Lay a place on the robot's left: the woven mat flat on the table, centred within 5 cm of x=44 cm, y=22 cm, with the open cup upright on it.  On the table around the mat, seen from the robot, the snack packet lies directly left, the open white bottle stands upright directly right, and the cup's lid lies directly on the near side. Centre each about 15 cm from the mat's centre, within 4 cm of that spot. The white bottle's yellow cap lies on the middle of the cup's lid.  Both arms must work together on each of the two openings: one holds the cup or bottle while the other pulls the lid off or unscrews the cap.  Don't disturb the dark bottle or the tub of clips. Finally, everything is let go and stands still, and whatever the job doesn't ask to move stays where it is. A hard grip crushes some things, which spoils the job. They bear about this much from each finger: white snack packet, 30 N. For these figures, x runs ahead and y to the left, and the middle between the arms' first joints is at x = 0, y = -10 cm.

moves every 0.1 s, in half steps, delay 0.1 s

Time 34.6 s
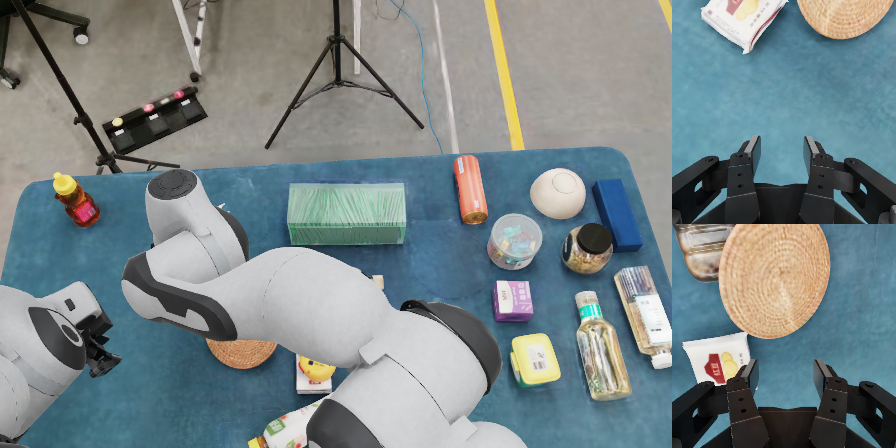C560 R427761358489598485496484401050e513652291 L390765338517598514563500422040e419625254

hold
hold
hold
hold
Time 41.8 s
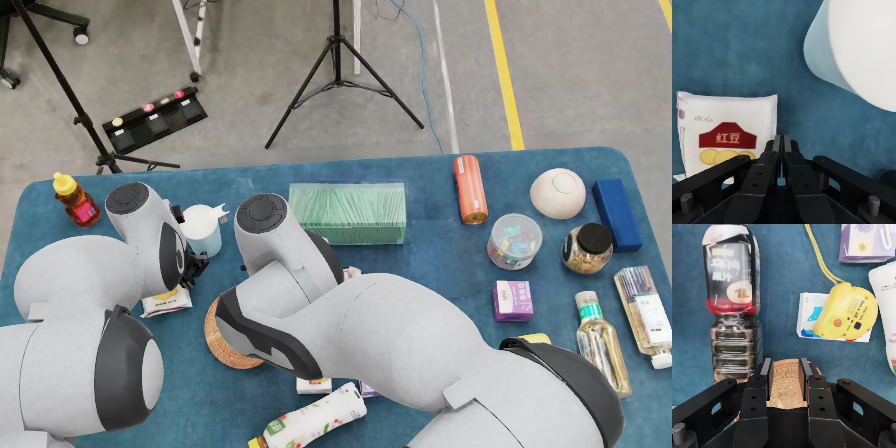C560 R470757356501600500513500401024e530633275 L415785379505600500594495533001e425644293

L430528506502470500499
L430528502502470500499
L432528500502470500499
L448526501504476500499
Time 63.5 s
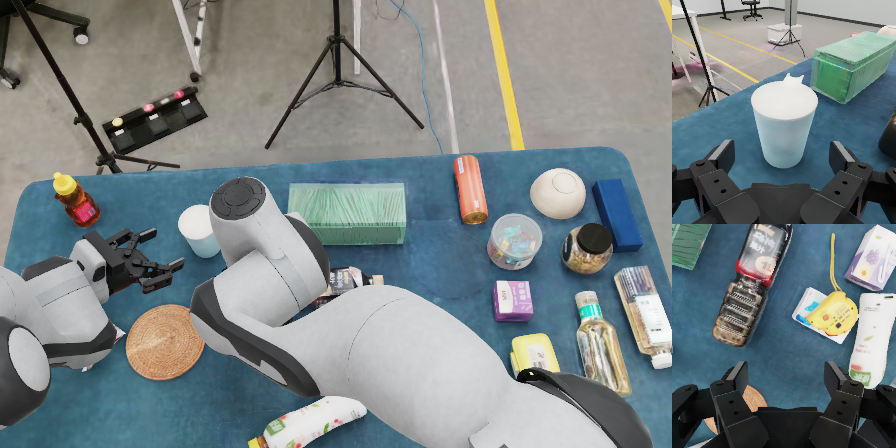C560 R465741352501600500551500414068e533629267 L409769393563544565572500430085e397647288

R498504502 L504496496
R498502502 L506498498
L518506507
L527514516
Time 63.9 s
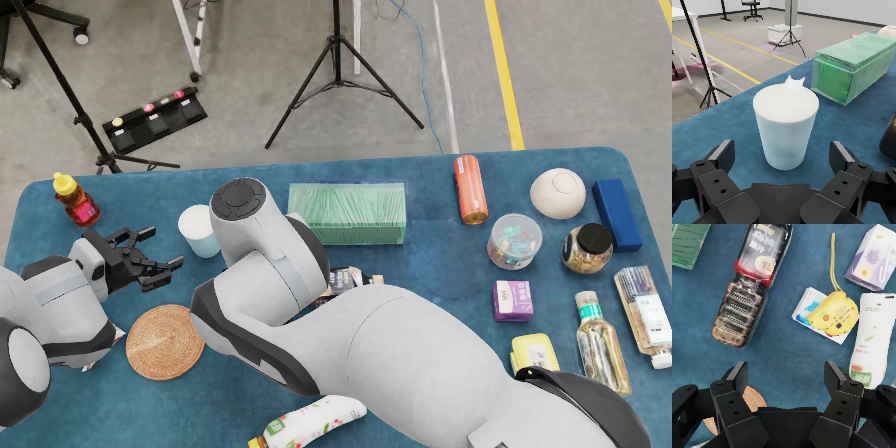C560 R465741352501600500551499414068e533630267 L409768394562543565572501430085e397647288

R498498502 L542526533
R498498502 L553540547
R498498502 L559554560
R498498502 L560566570
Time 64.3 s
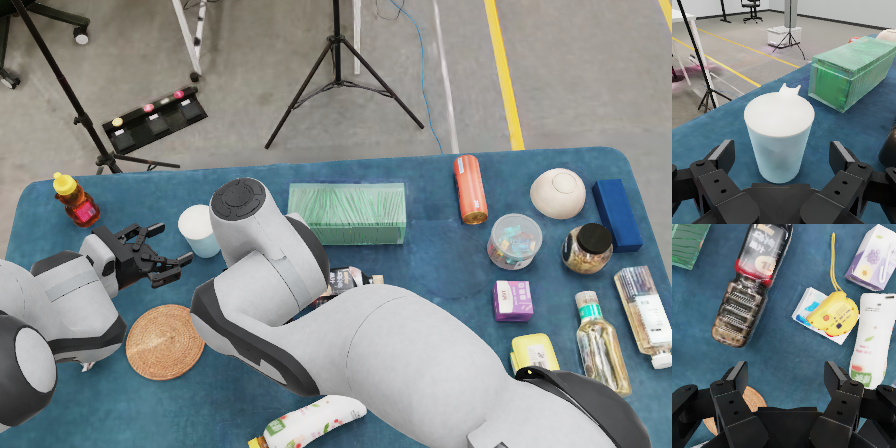C560 R465742352501600500551499414068e533630267 L415768396563543565572500430085e399648289

R498498502 L548568569
L536566562
L521556547
L510546537
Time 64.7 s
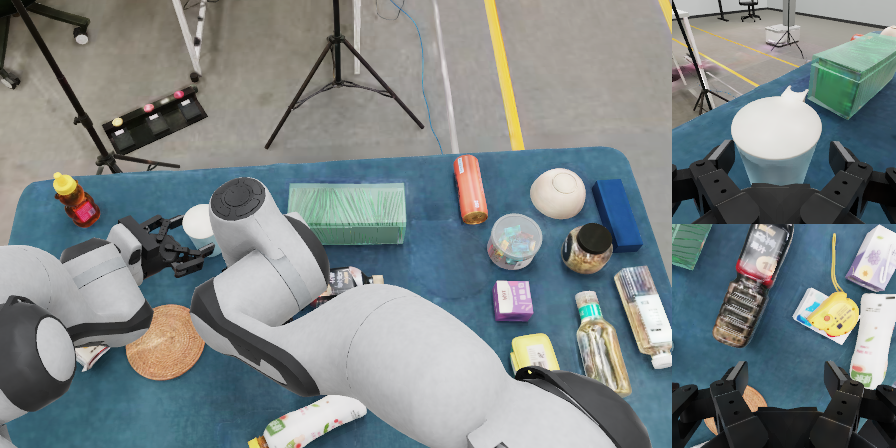C560 R465741352501600500551500414068e533630267 L423773403563543564571500430085e400652295

L502536526
L499528520
L499526518
L499526516
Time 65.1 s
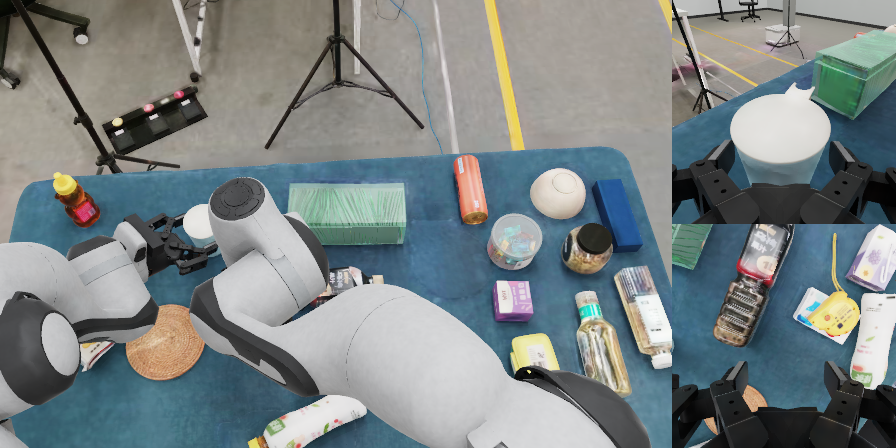C560 R465741352501600500551500414068e533630267 L424775405563543564571500430085e400655297

L501524514498498502460
L503520510498500500460
L502512508498500500460
L500506502498500500460
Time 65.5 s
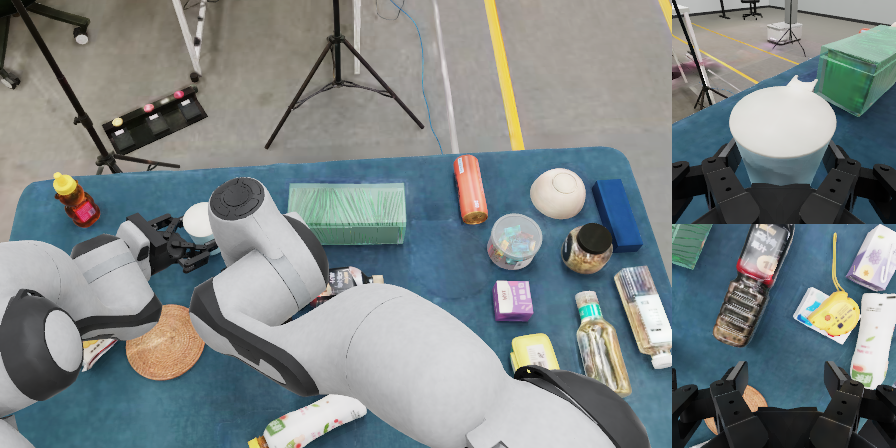C560 R465741352501600500551500414068e533630267 L424777407563544565572500430072e400656299

L498506498498500500460
L498506494498500500460
L498506494
L498506494
L498506494
L498506494
L498506494
L498506494
L498506494
L498506494
L498506494
L498506494
L498506494
L498506494
L498506494
L498506494
L498506494
L498506494
L498506494
L498502494
L498498494
L498482496
L498466496
R490500501 L498446494
R480498503 L498426492
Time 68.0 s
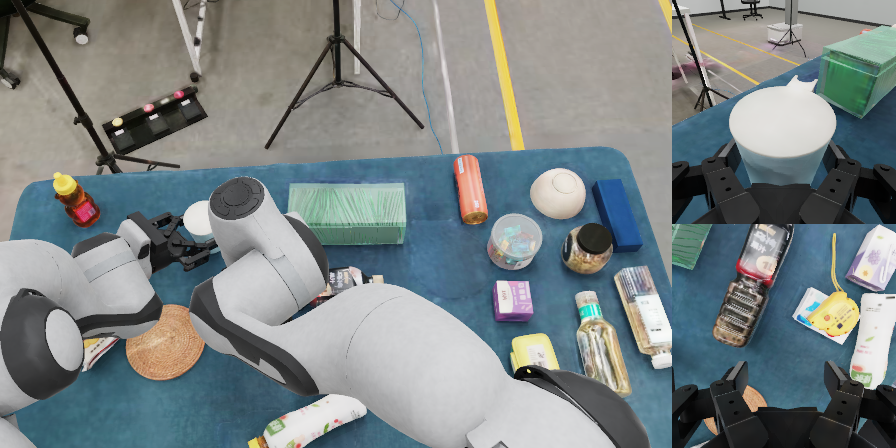C560 R465741352501600500551499414068e533630268 L424777408562544565572500431072e400657299

R444498507 L495416478
R411500513500502500500 L496410462
R365502520500504500500 L490418427500502500490
R330506526 L482430399500500500490
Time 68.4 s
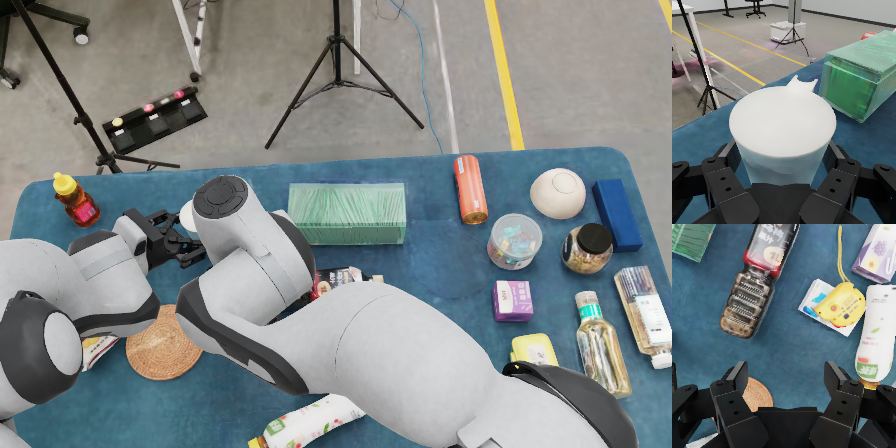C560 R458740352501600501551500414068e530631270 L422773407561545565573500432072e401654296

R314512529498504502500 L474438372
R312518533496504502500 L470440358504498496490
R346532533496504502500 L471440354508498496490
R376542533 L471440352510496499490
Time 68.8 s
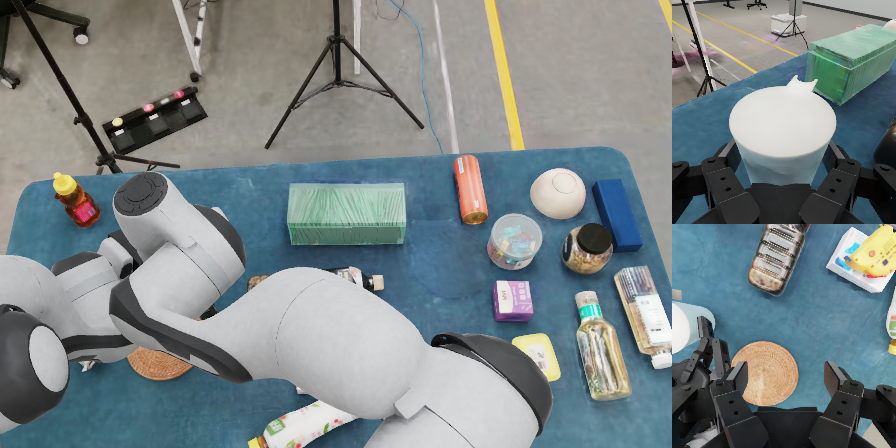C560 R433740354501600501550500413068e519640278 L418773392560548564574497433072e401646289

R422548527 L473438356510496499490
R455546521 L474438360510494499490
R477534515 L476436364512494499490
R487520509 L478438366512496499490
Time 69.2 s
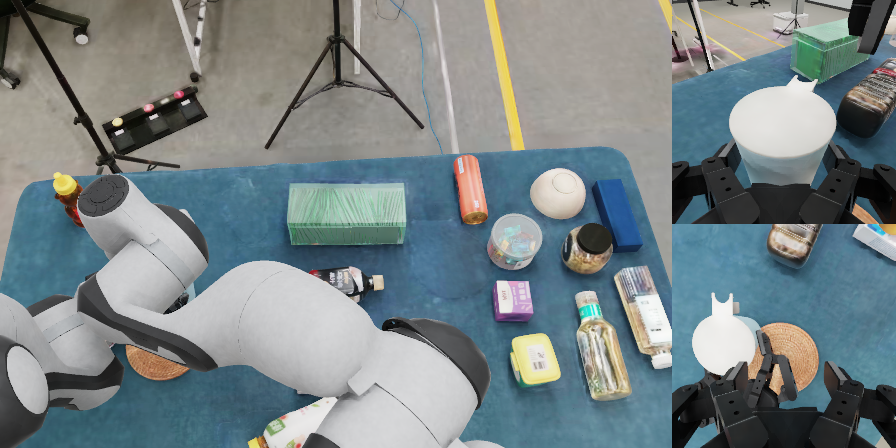C560 R421748357501600500549499413068e510649285 L412772371558548566576497435072e401640280

R492506506 L481440379512496499490
R492498504 L486444391510498499490
R492496504 L497454420510502499490
R492496504 L503462442510504499490
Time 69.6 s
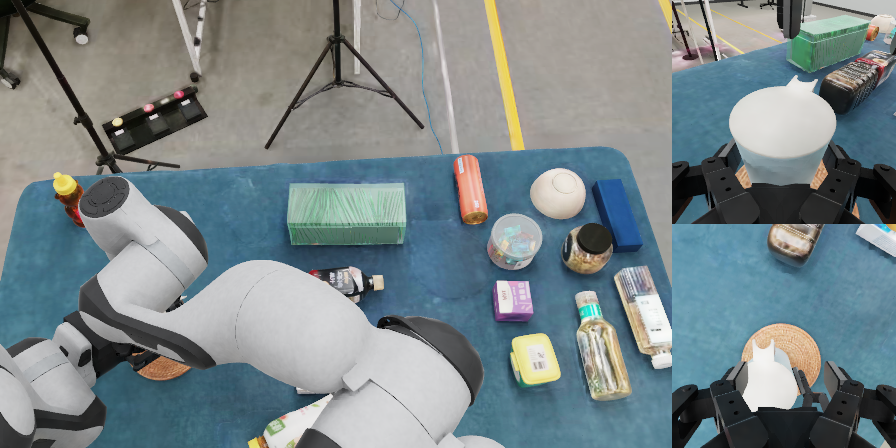C560 R421750358502600499549498413068e509651286 L407771355555548569579497439072e402635272

R492496504 L510476467510506499490
R494498504 L513490481510506499490
R494500502 L513498489510506499490
R496500502 L510506493510506499490
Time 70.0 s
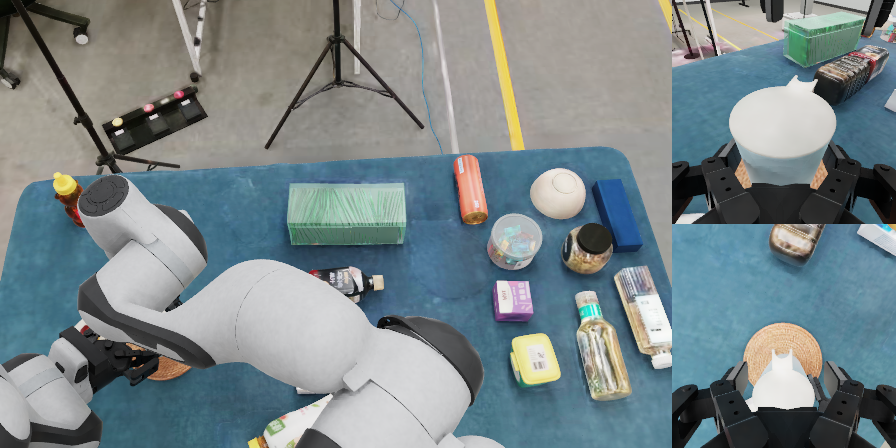C560 R420749358501600500549499413068e509651286 L406772350554548569579498439072e402634271

L508506494510504497490
L506502500510504497490
L502494506510502497490
L502496506508502496490
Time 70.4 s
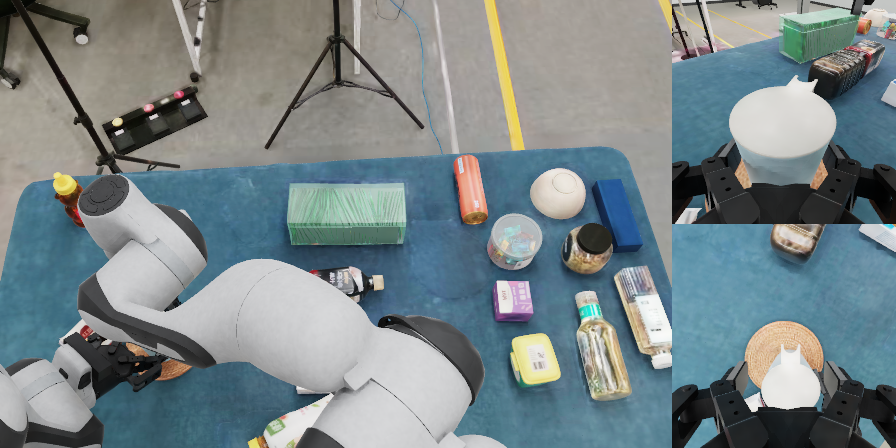C560 R420749358500600500548499413068e509651286 L407775349555547569578498438072e401635272

L502498506508502498490
L502500506508502498490
L502500506508502498490
L502500506508502498490
L502500506508502498490
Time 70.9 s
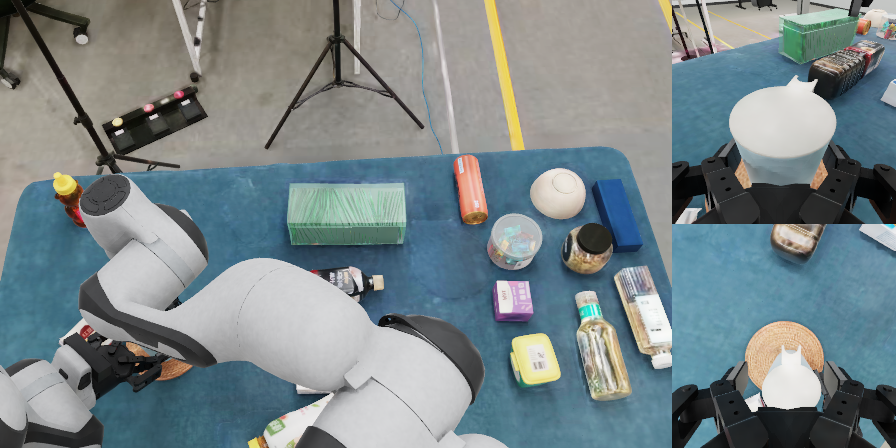C560 R420749358500600499548499413068e509651286 L407775349556547569578499438072e400635272

L502500506506502498490
L502500506506502498490
L502500506506502498490
L502500506506502498490
L502500504506502498490
L502498504
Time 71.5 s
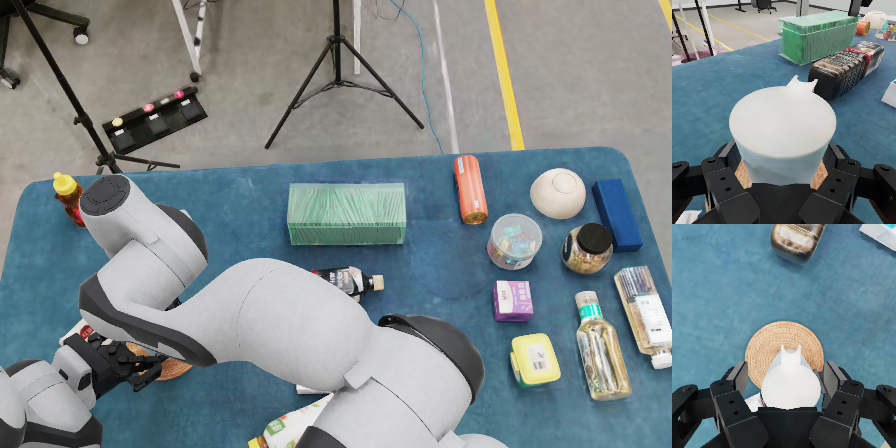C560 R420749358500600499548499413068e509651286 L407775349556546569578499437072e400636273

hold
hold
hold
hold
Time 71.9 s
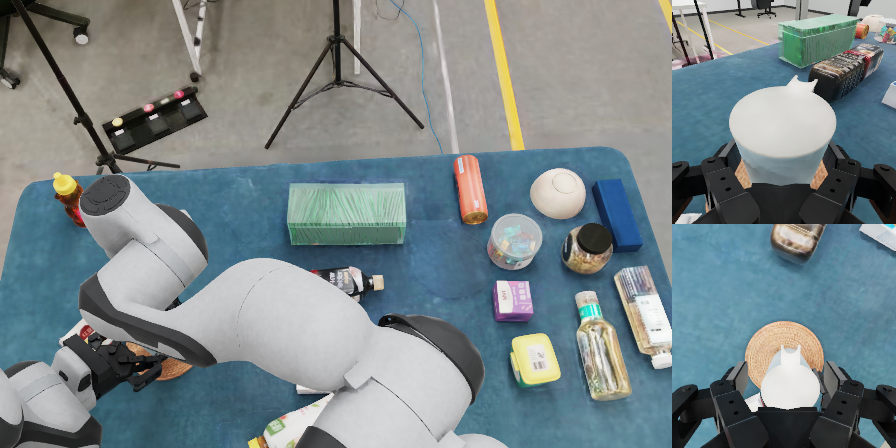C560 R419749358500600499549499413068e509651286 L407775349557544570578500437072e399637273

hold
R500500498
hold
R500502494
R501504490
R501514488
R503526486
R503544486
R505560488
R503570490
R502572492
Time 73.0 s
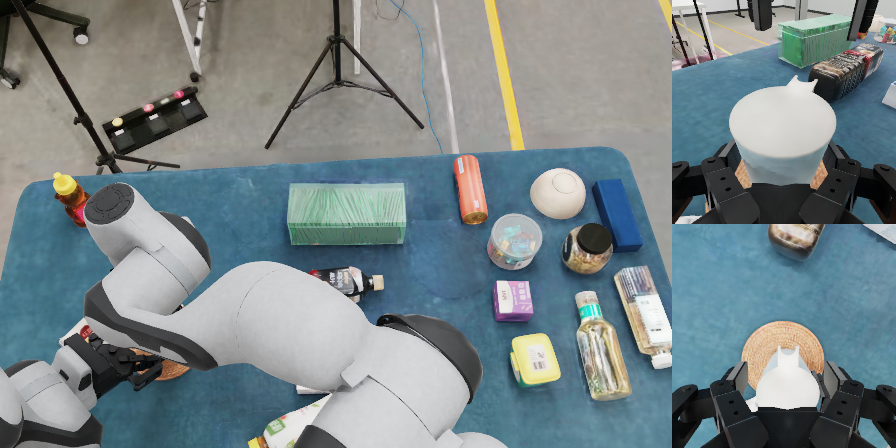C560 R419754357500600499549500413068e508652287 L408775350557544570578500437072e399637273

R502564494
R502552496
R504534496
R504518496
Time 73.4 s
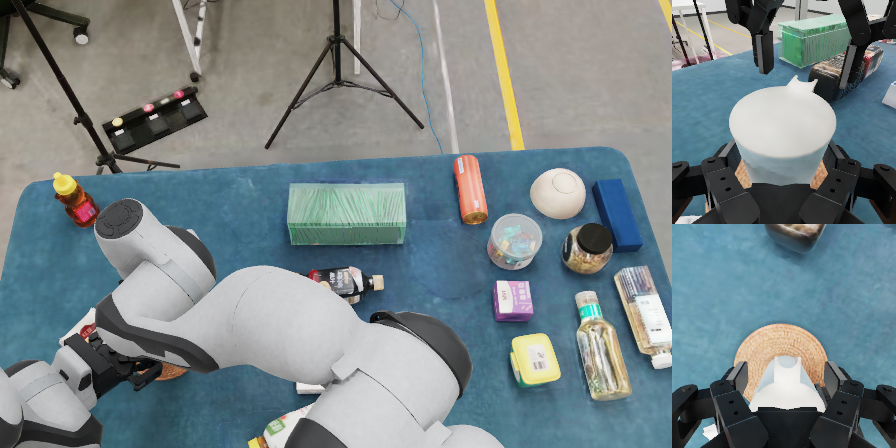C560 R419764357500600499550499413068e507655289 L408775350557544570578500437072e399637273

R504508496
R506502496
R506502496
R506502496
R506502496502502498460
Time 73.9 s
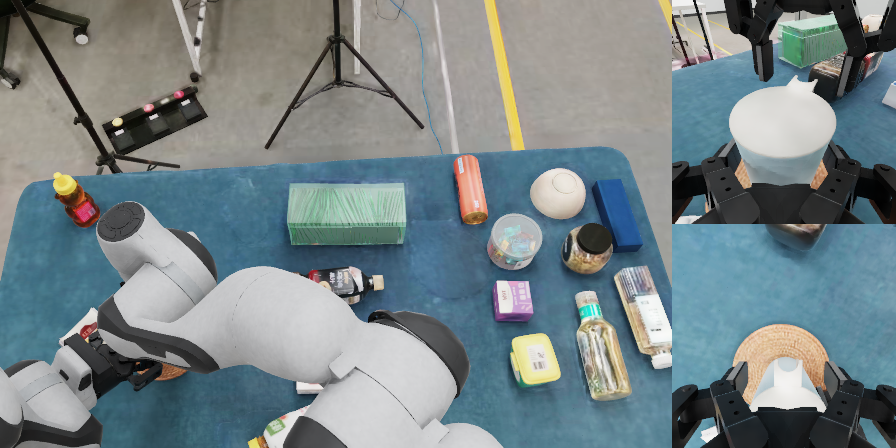C560 R419765357500600499549499413068e506656289 L407775350557544570578500437072e399637273

R506502496502502498460
R506500496502502498460
R504498498502502498460
R504496498500500500466
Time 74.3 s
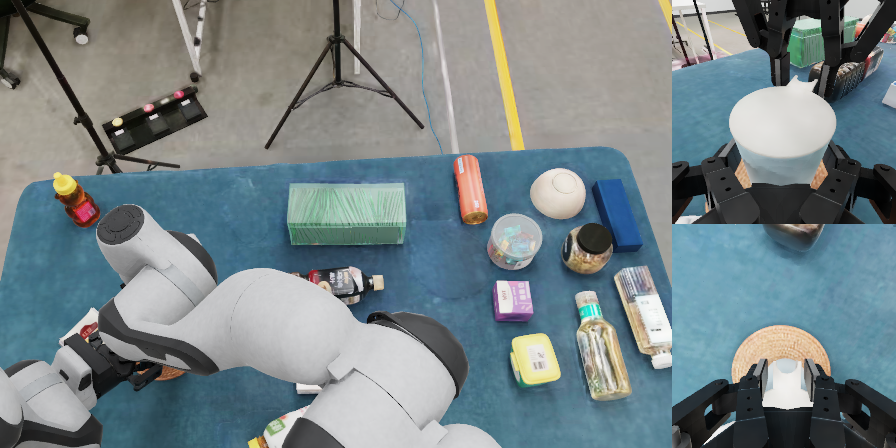C560 R419766356500600500548499413029e506656289 L407775350557544570578500437072e399637273

R504494500500500500476
R504496500500500500477
R504496500500500500477
R504496500
R502496500
R502496500
R502496500
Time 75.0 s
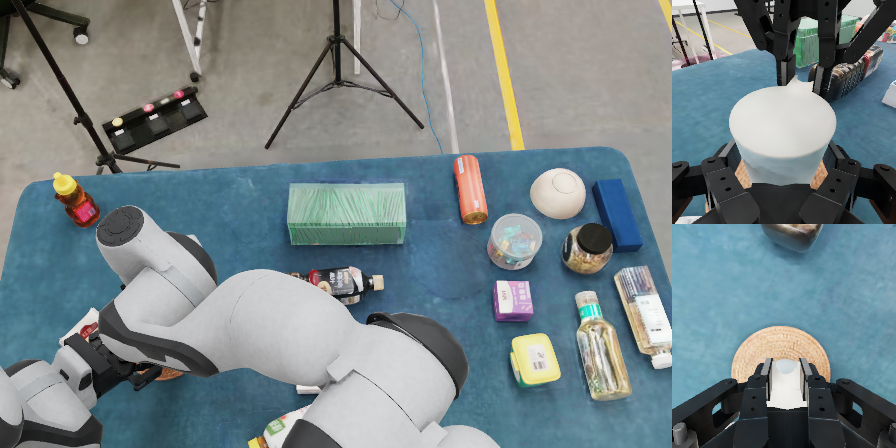C560 R420766356501600500548500412023e506656289 L408775350557544570577500437072e399637273

R502496500
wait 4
R502496500 L498506498
R502496500 L500510498
R502486500 L498520498
R502478502 L498530498
R502468502 L498534500
R502458502 L498538498
R500450500 L498538498
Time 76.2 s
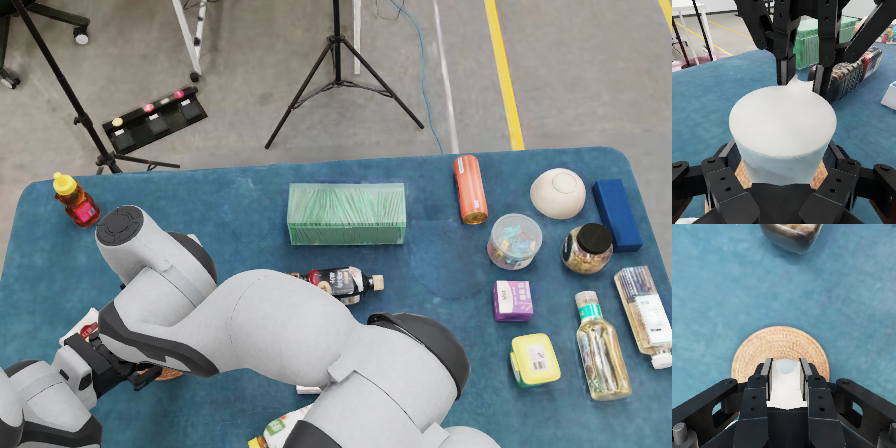C560 R420765356501600500548500412023e506655288 L408774350557544570577500437072e399636273

R498442500 L496540498
R498438500 L494544496
R496432500 L492546494
R496434500 L490546493
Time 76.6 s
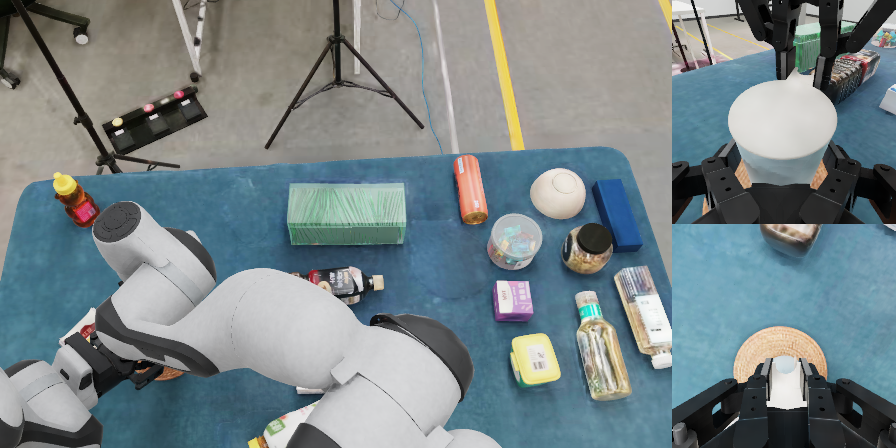C560 R420761356501600501548500412023e507653287 L409774350558543570577500436072e399636273

R498444500 L492542498
R494470498 L498524502
R490494495 L498516502
R488512493494498502490 L498506502
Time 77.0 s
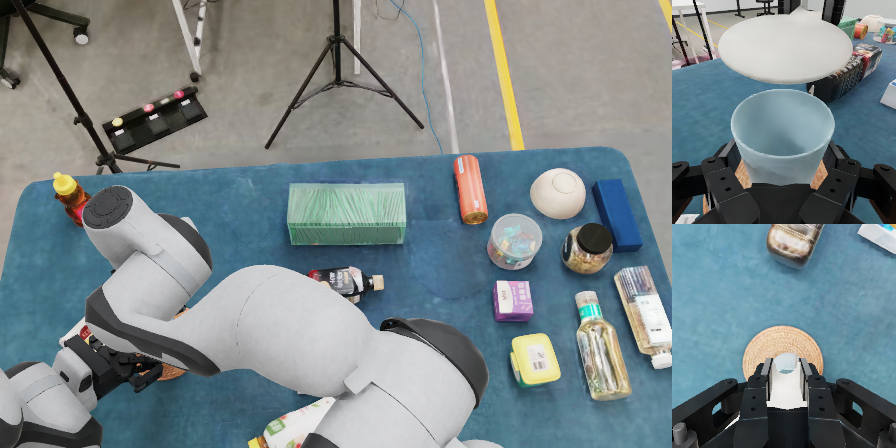C560 R421751357501600503548502412023e510649285 L408775349557544570578500437072e399637273

R488516493494498502490 L498498502
R486516493494498502490 L498498502
R486516493494498502490 L498498502
R486516495494498502490 L498498502
R486514497 L498498502
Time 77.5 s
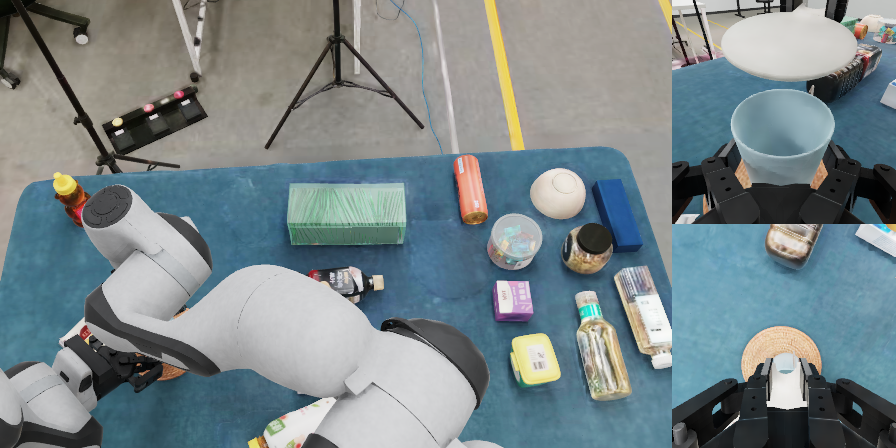C560 R422751357502600502548501412023e510649285 L408775349557544570578500437072e399637273

R486510499 L498498502
R488504503 L498498502
R492498506 L498498502
R496496506 L498498502
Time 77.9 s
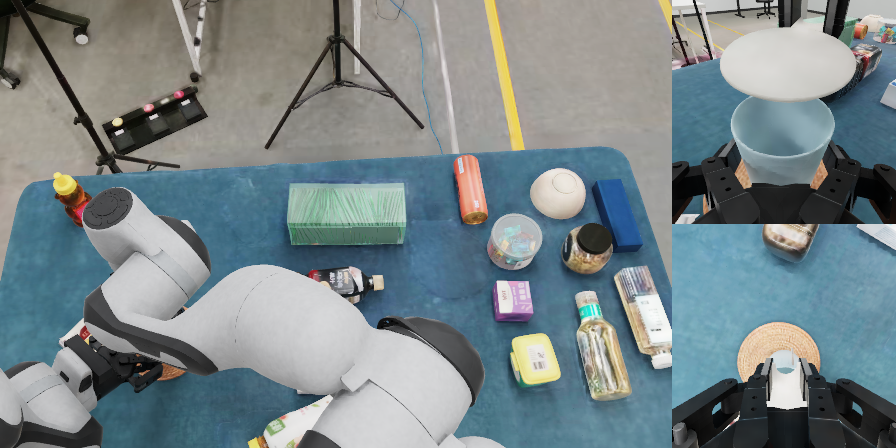C560 R420753356501600500549499413023e509651286 L408775349557544570578500437072e399637273

R498496502 L498498502
L498498502
L498498502
L498498502
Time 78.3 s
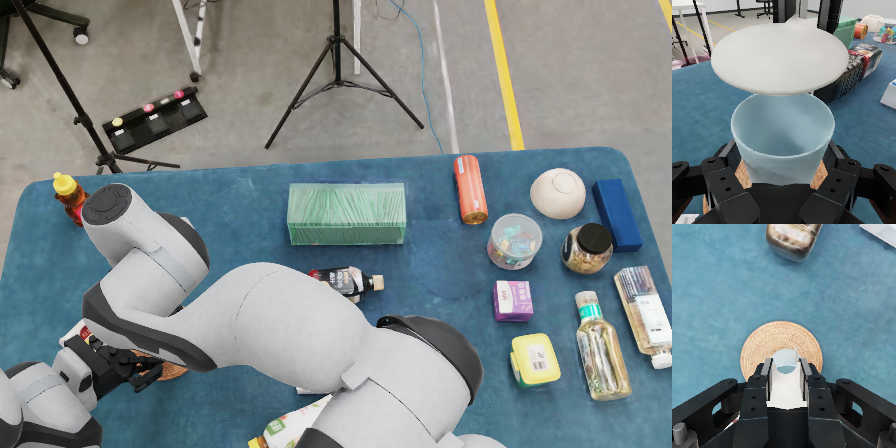C560 R420752356501600500549499413023e509651286 L408775349557544570578500437072e399637273

L498498502
L498498502
L498498502
L498498502500500500514
L498498502500500500512
L498498502500500500512
L498496504500500500509
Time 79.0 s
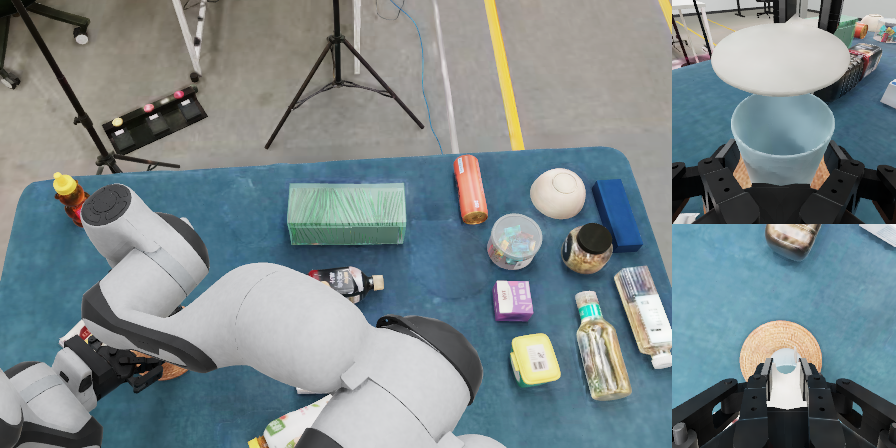C560 R420752356501600500549499413023e509651286 L407775349556544570578500437080e399637273

L504492506
L508492506
L508492506
L508492506
L508492506
L508494504
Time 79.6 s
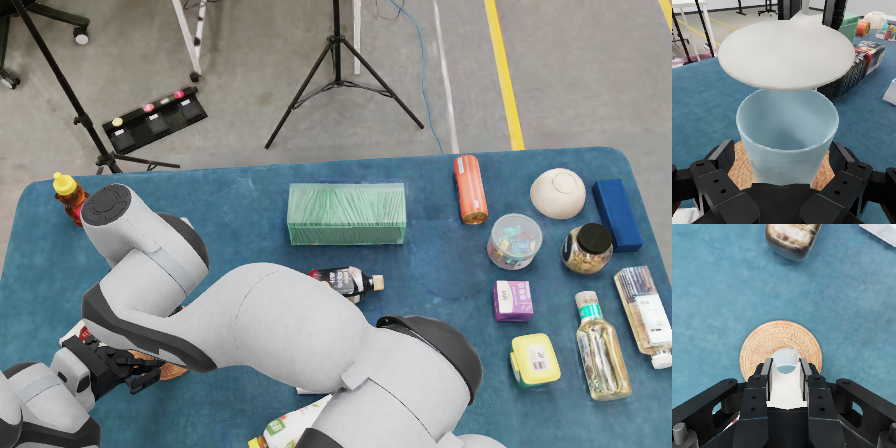C560 R420752356501600500549499413023e509651286 L407775349556545570578500437085e399637273

L508496502
L506496498
L504498494
R504498496 L502498492
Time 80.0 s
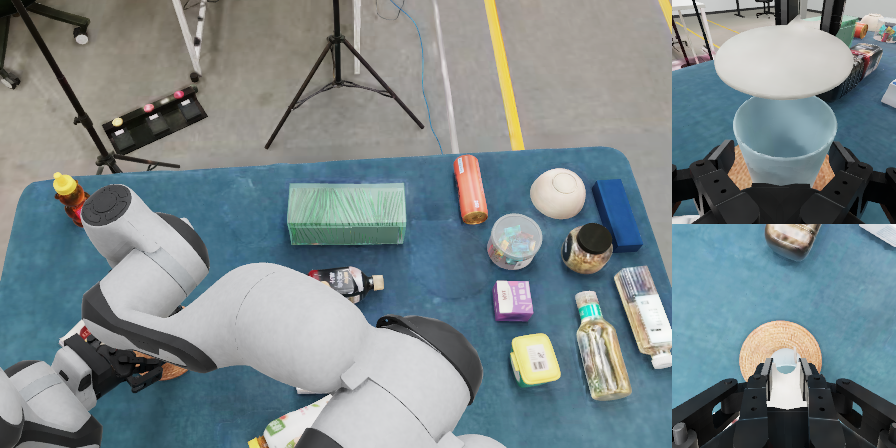C560 R420753356501600499549499413023e509651286 L408775349557544570577500437085e399637273

R508498492 L499498490
R515494485 L493498484
R521490477 L485498475
R522486465 L480496467
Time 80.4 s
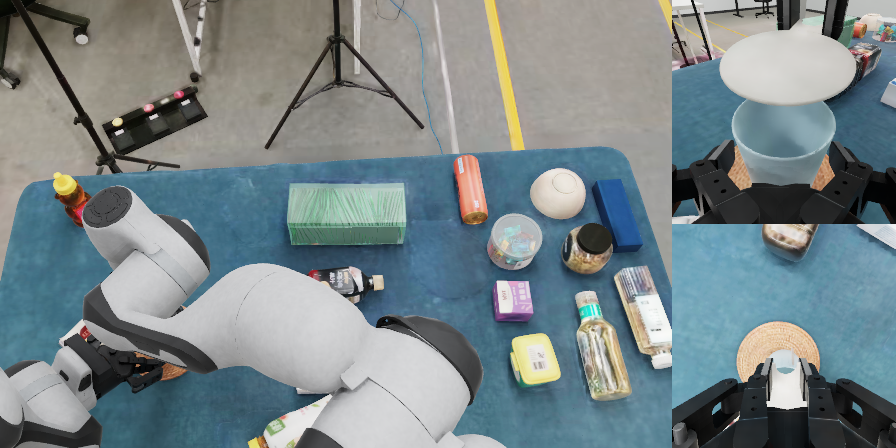C560 R420753355501600499549498413023e509651286 L408775349557544569577500436085e399637273

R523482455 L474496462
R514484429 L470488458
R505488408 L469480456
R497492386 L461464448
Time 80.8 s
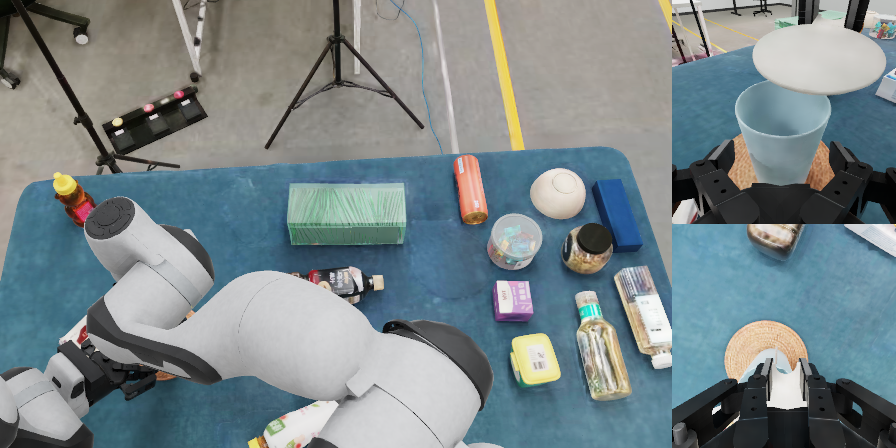C560 R422753349502600499550498413023e511647283 L405776346558545568576500435085e398636272

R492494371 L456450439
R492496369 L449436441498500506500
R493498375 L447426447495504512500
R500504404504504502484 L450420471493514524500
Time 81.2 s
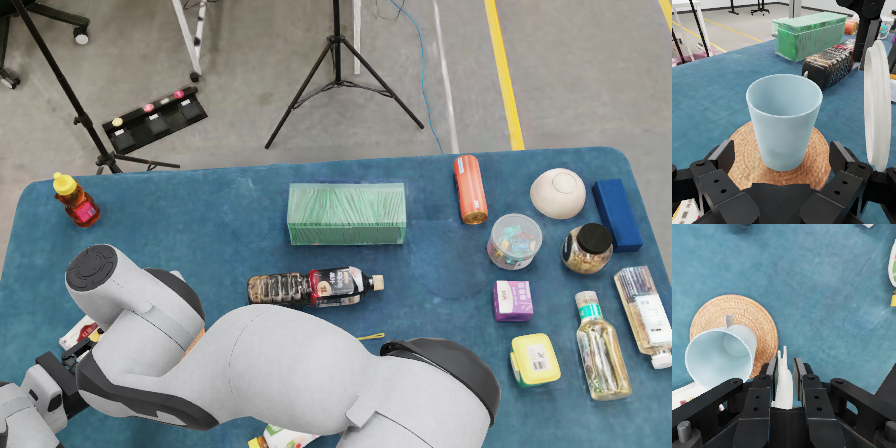C560 R419754331502600498550498413011e512643276 L398771339559546567575500434085e399634267

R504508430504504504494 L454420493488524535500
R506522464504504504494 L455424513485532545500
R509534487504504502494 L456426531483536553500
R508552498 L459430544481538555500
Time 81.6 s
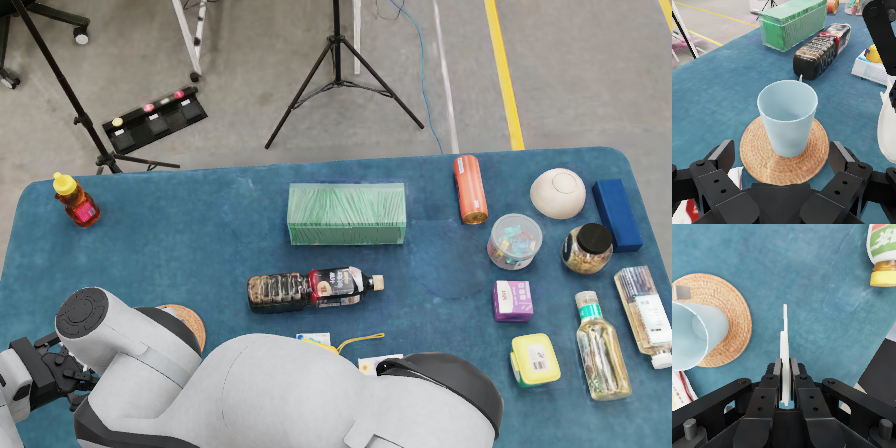C560 R418757319501600499550498413006e512640272 L391761337559559555563508423085e408628258

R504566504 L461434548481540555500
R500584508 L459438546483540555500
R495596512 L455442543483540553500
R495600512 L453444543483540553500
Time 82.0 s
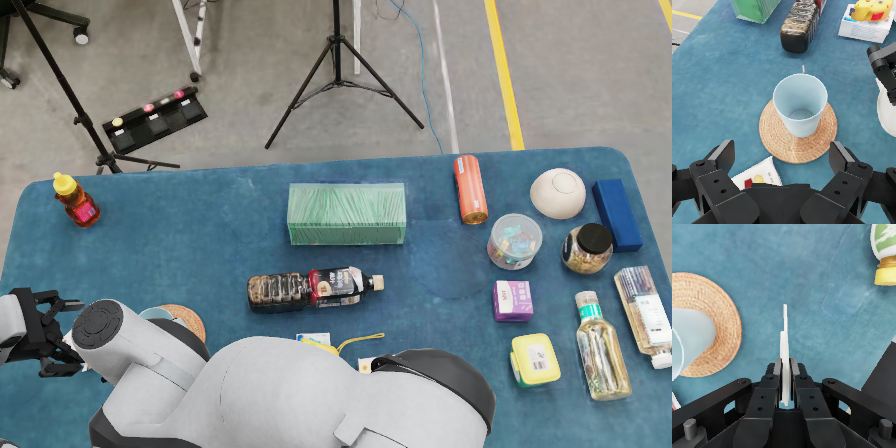C560 R420766318501600498549497413006e510642274 L385750344550580534540514409085e416626253

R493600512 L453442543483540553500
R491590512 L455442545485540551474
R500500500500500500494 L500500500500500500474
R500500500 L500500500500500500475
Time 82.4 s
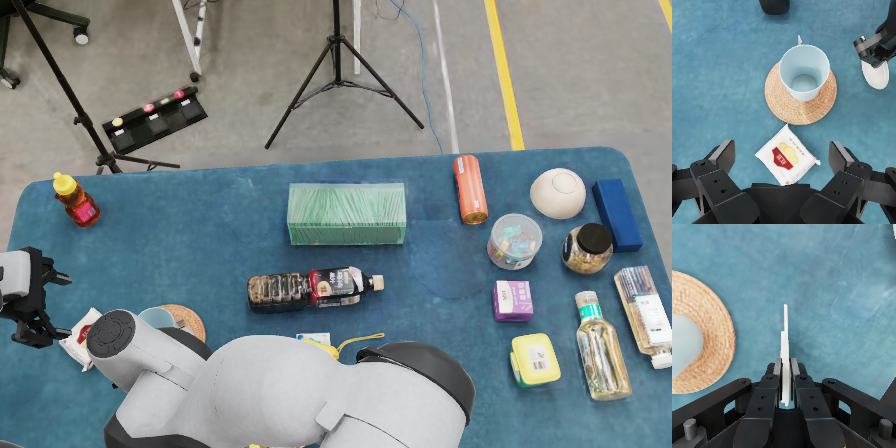C560 R420775319501600498549498413006e507646277 L379741350532593517516513402077e418625253

L501516482498498496490
L495508488
L496506494
L496504494
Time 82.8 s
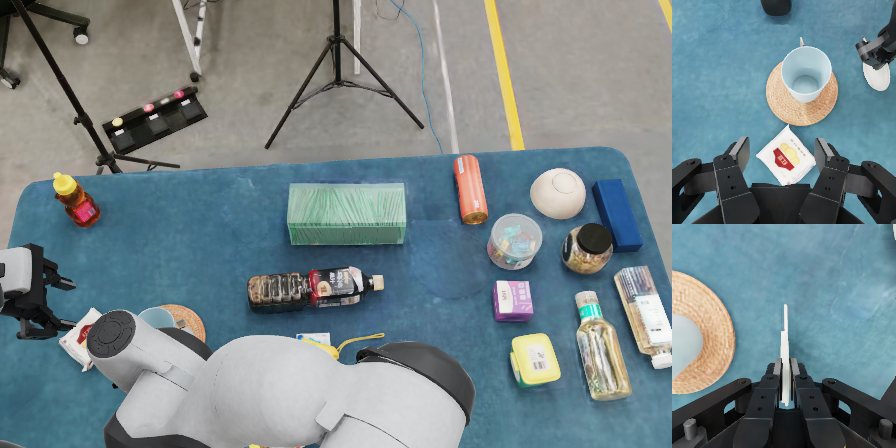C560 R420775319501600498549497413006e507646277 L379741350532593517517512402059e418625253

L496504494
R500496500 L496504494
R500494500 L496504494
R500484500 L496504494
R498476500498502500494 L498504494
R496474500492510502494 L498504496
R494474498486520503494 L500504496
R492480500476534507494
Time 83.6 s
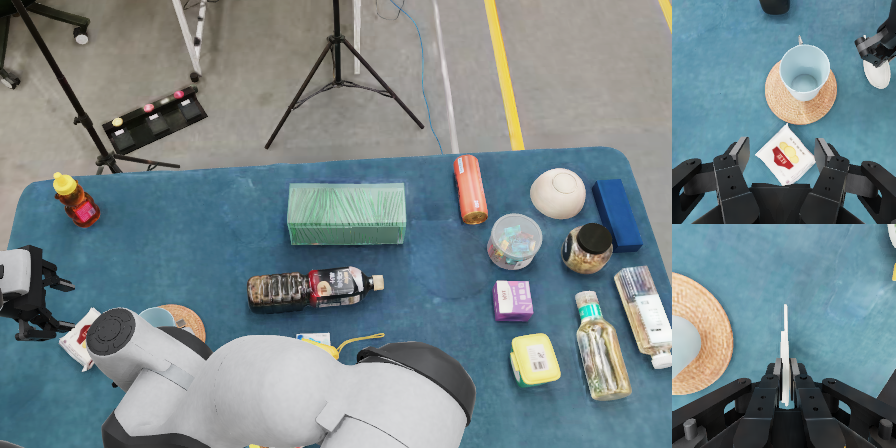C560 R420775318501600495546495411006e507646277 L379742349532593517517512402059e418625253

R490488499467544508494
R488494501461552510494
R484502503459556510494
R478508503457558509494
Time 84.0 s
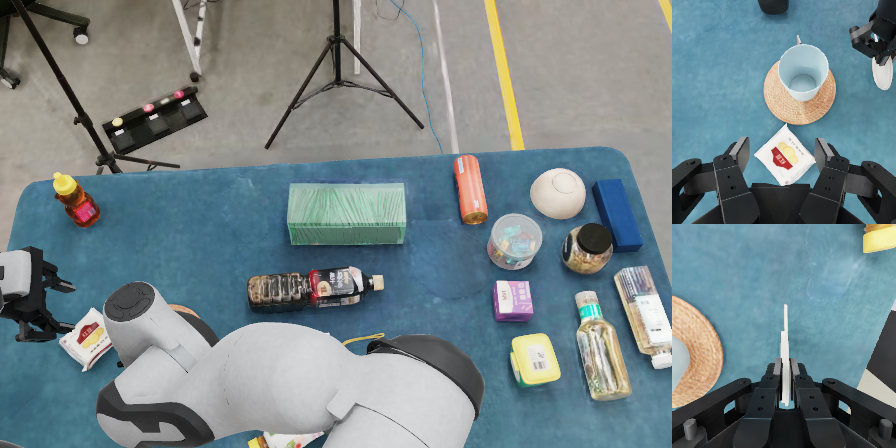C560 R420773316494598480527482405006e509646280 L379742349532593517516512402059e418625253

R474514500455560509494
R472514500455560509494
R472514500455560509494
R472512500453560509494
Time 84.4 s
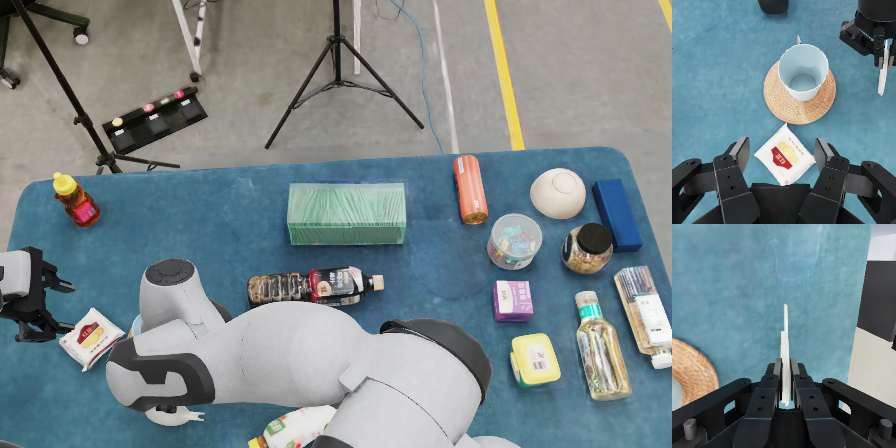C560 R418774316480590462500462408006e511649285 L379742349532593517517512402059e418625253

R472508500453560509494
R472508502453560509494
R474508502455560509494
R478508503455560509494
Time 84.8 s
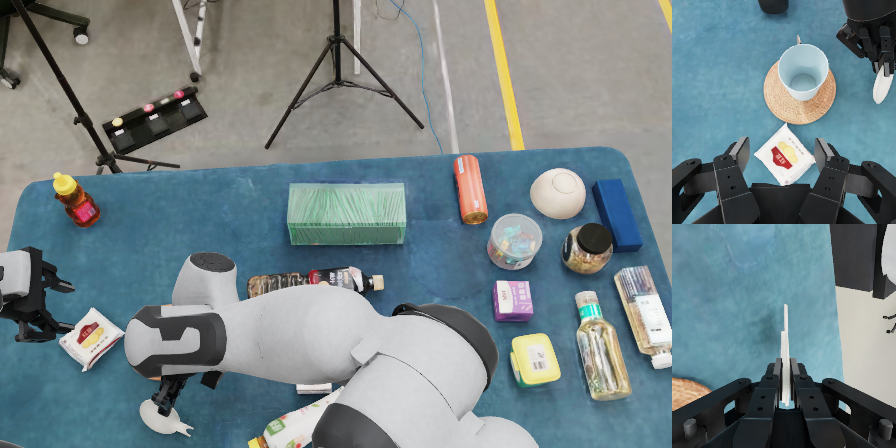C560 R415776315462578451476441423006e514652291 L379742349532593517517512402059e418625253

R482510501455560507494
R486512499457558507494
R488512499460556506494
R490512499468544504494
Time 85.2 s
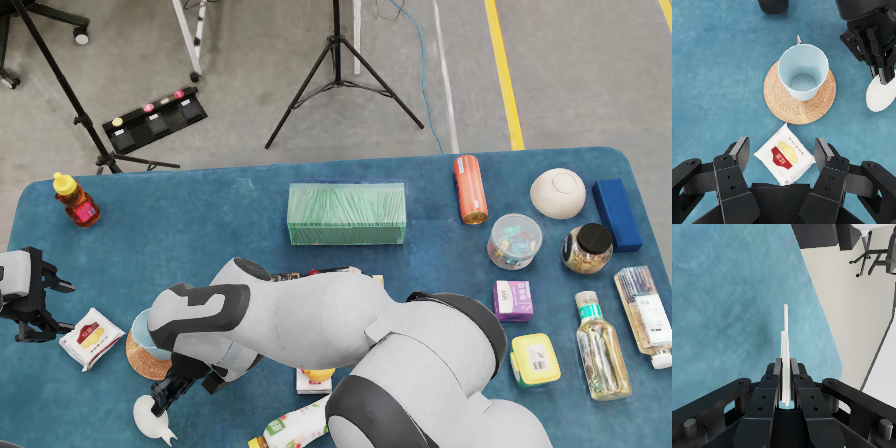C560 R413777315443564449460424449006e517655297 L379742349532593517517512402059e418625253

R492508500476534503494
R494508502486522501494
R496510502492514500494
R498516504496508500494
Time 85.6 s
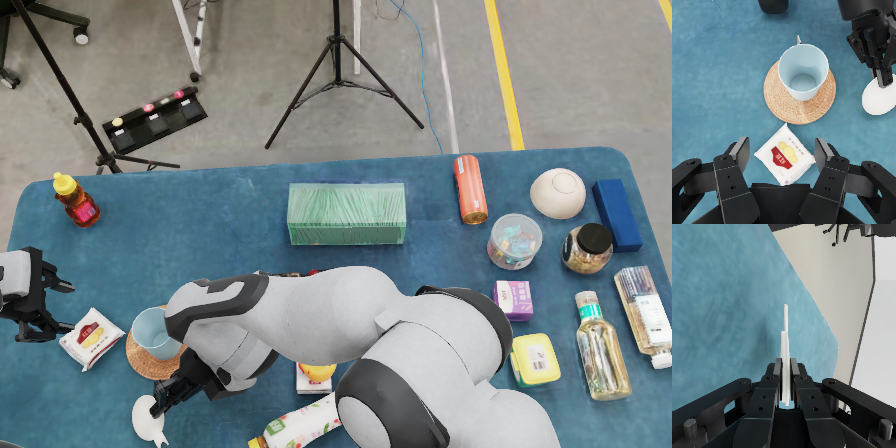C560 R412778314434556451455417466006e519657300 L379742349532593517517512402059e418625253

R498522504498506500494
R498526504
R498528506
R496522508
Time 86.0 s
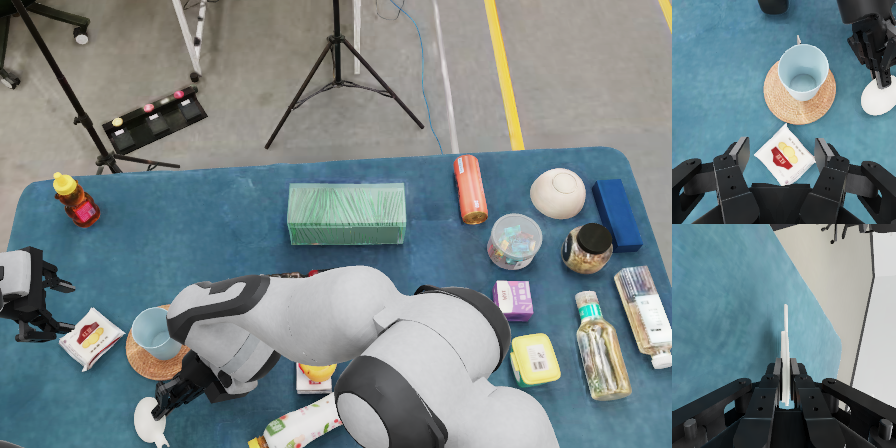C560 R412781314433556451454417468006e519658301 L379742349532593517516512402059e418625253

R493514510
R491510512
R491510512
R491510512
R493510510
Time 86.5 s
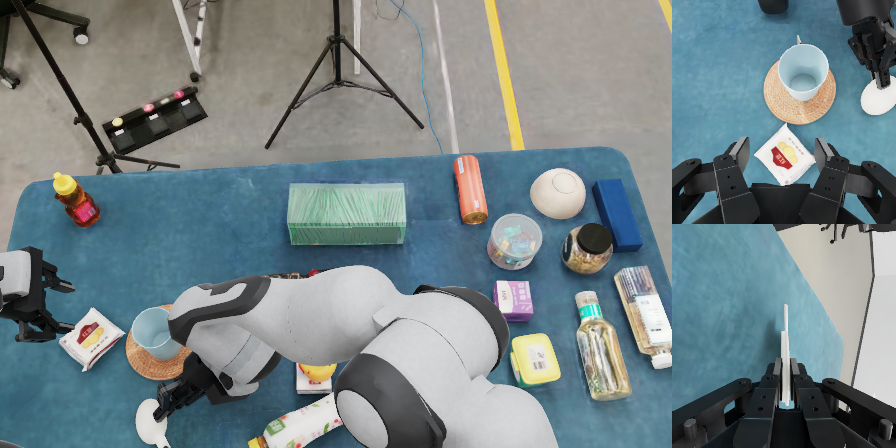C560 R412782313433556451454417469006e519659301 L379742349532593517516512402059e418625253

R495508510
R498508508
R500508506
R502508504
